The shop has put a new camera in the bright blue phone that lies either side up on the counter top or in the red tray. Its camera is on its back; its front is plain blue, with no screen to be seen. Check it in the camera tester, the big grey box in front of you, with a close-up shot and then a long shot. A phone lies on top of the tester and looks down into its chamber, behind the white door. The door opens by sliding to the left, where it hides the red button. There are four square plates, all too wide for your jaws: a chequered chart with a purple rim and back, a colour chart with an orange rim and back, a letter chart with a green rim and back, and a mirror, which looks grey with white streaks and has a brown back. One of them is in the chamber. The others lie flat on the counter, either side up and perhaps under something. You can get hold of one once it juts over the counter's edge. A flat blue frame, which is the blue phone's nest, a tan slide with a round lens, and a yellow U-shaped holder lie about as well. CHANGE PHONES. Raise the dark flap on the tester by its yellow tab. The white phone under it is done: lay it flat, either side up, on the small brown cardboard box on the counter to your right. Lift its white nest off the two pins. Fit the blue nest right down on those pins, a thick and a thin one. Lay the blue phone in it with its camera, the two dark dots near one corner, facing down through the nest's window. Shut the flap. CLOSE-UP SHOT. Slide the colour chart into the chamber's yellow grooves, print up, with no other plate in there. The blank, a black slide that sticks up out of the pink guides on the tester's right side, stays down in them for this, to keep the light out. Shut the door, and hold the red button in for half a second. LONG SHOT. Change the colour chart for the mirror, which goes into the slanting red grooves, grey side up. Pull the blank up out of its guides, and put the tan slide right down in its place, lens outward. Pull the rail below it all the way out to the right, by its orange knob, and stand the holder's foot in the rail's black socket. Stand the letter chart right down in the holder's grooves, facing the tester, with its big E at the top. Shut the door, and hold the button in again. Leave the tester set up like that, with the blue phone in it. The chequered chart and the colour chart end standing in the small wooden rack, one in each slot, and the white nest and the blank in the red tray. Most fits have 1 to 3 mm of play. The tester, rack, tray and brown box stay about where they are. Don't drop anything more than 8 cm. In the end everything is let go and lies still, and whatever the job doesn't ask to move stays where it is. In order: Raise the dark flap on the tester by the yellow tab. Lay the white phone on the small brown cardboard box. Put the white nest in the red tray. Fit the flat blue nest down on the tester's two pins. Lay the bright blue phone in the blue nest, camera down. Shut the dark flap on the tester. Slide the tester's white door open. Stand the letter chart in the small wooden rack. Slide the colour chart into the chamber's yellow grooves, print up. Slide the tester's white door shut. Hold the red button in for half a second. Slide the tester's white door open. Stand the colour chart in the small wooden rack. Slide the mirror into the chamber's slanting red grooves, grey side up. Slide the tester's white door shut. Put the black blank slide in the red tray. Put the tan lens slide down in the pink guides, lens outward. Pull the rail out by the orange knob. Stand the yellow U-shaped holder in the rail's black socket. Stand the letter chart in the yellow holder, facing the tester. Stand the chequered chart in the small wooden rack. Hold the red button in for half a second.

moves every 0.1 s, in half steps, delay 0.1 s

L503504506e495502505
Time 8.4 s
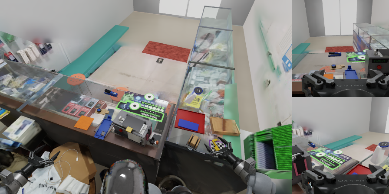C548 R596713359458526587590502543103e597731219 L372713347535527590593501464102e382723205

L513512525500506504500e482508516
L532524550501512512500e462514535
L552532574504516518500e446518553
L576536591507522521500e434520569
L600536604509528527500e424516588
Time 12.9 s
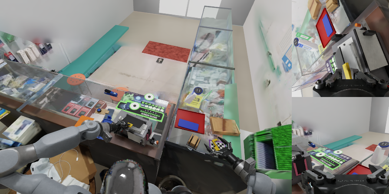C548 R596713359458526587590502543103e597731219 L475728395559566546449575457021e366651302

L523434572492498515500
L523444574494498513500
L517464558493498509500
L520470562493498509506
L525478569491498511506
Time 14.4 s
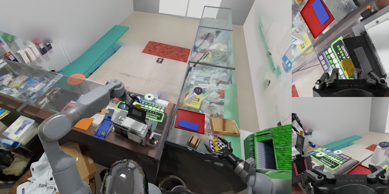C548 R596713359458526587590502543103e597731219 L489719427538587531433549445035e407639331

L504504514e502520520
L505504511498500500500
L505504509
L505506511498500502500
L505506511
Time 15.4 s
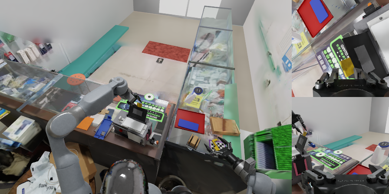C548 R596713359458526587590502543103e597731219 L490721431536589529431547444035e409644336

hold
hold
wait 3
L493490495500500500506
L486482488500500500506
L482462484
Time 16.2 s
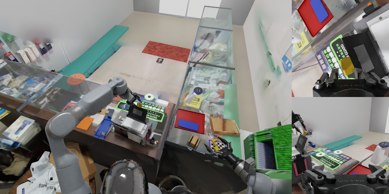C548 R596713359458526587590502543103e597731219 L488719430536588529432547443040e408643335

L483450480
L486454484
L488464487
L495482491e490502497
L501492496e494506503
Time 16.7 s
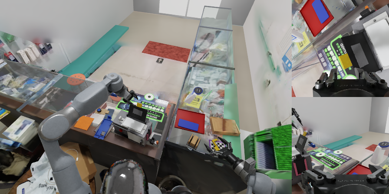C548 R596713359458526587590502543103e597731219 L484710427536588529432547444041e404641332

hold
hold
hold
hold
R497498504e504500503
R488496516500496500500e514498512
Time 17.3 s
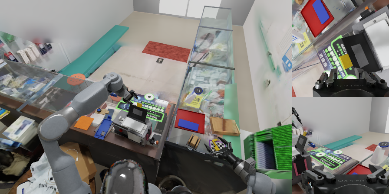C548 R596713359459526587591502542103e598731220 L485710427536588529432547444041e404641332

R469490530502490502500e530494527
R453486544504484501500e543490541
R441482558504480501500e555486554
R426478568502478504500e565480570
R412478571500474504500e569474582
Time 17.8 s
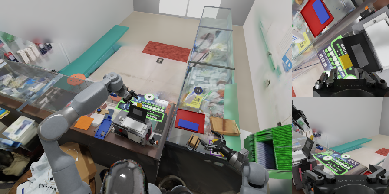C548 R584709371446523581584503554103e608727231 L485710427536588529432547444041e404641332

R396480573500472502500e570464596
R384482573500472500500e570456606
R371486568498470498500e563448617
R361492564494468497500e556436628
R356500556491470493500e547426633
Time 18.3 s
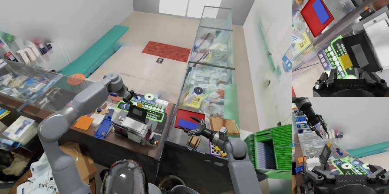C548 R554705388427524565567505574103e623716257 L485710427536588529432547444041e404641332

R351510549491472491500e533418635
R352520539488474487500e517412635
R357534530486476484500e502406633
R362546523486480482500e488404628
R375552516487482479500e474398618
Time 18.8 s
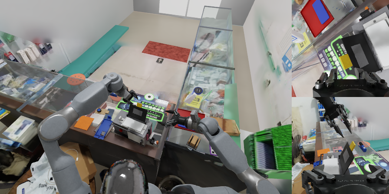C548 R517711398419538545551508586103e627694290 L485710427536588529432547444041e404641332

R388556508489484477500e461398608
R402564506491488475500e452402599
R418568504491492475500e444408588
R434568502493494475500e439416574
R450564502495496474500e437424562
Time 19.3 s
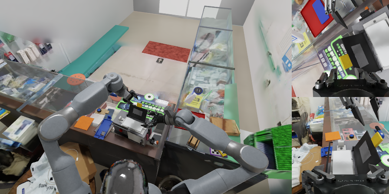C548 R493727399425558533544506590103e616671314 L485710427536588529432547444041e404641332

R462556503497498476500e440432552
R472548503498498480500e445444541
R482538504498500484500e453456530
R491528505501500488500e464468521
R495516505501500492500e479480511
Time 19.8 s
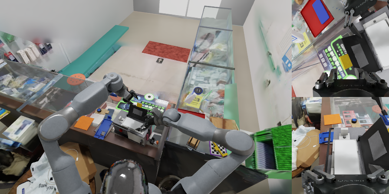C548 R487738399435570531543501590103e604659324 L485710427536588529432547444041e404641332

R499506504e491492505
hold
hold
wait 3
R489510505500500500489
R477522511500500500489
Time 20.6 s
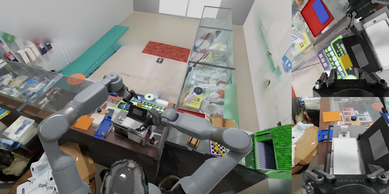C548 R486739401437571531544499590100e601656326 L485710427536588529432547444041e404641332

R475526509500498500488
R477524509498500500493e471490524
R479522511500500500493e470488522
R483524508
R485522508
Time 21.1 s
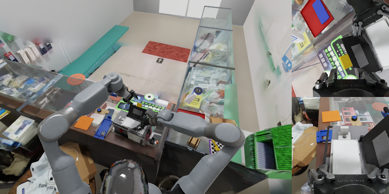C548 R480745403436571531544499590085e595655331 L485710427536588529432547444041e404641332

R485522506
R490512503498500502460
R496504500498500502460
R498500500500500500464
R498500500500500500475
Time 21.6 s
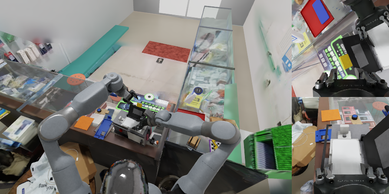C548 R478747404436571531544500590064e593656334 L485710427536588529432547444041e404641332

R498500500500500500475
R500500500500500500475
R500486500
R500474500
R498460502
R498452502
